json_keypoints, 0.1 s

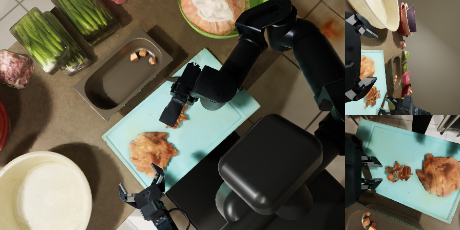R 329 -63 77, 1 -1 -100, 95 31 0, 37. L 260 222 139, 96 -16 -24, -17 -99 -1, 107. Camera 206 108 1012, 11 -11 -99, -68 -73 0
{"right": {"points": [328.8, -62.0, 197.3, 302.6, -71.5, 77.2, 356.3, -53.9, 77.4]}, "left": {"points": [144.9, 241.3, 168.1, 248.8, 159.4, 138.1, 270.5, 284.1, 139.9]}}

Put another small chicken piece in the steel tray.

{"right": {"points": [321.4, -63.0, 196.5, 293.7, -71.4, 76.6, 348.9, -54.8, 76.5]}}
